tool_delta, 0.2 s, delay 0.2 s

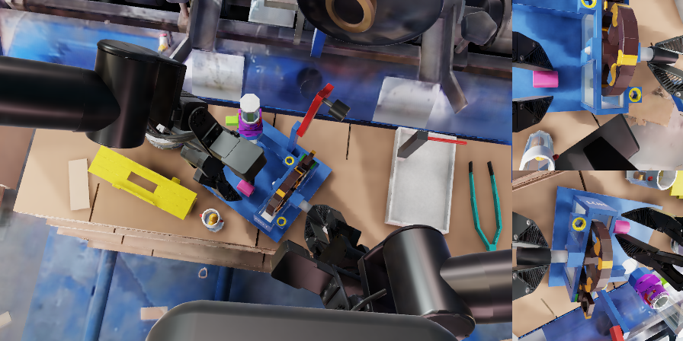R 109 768 113, -13 74 66, 52 -51 68, 21. L -29 810 177, 33 90 -27, -61 -1 -79, 32. Camera 773, 0 97 25, 100 0 0

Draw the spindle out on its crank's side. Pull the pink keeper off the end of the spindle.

R443500469500500502487 L484496439500502500501
